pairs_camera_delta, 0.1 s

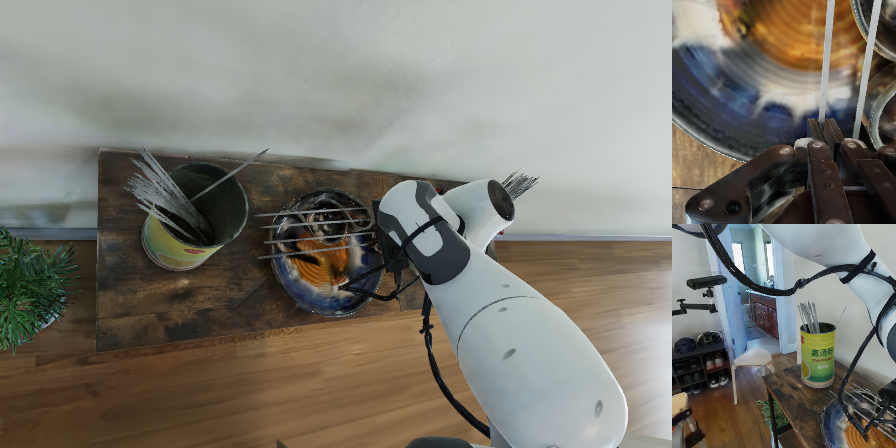R 81 43 891, -51 24 82, -19 -97 16, 7. Camera 769, 49 -23 -84

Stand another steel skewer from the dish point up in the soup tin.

position x=+1 y=+0 z=-2 rotation rx=-0.2 ry=+0.0 rz=-0.1 grip=-7
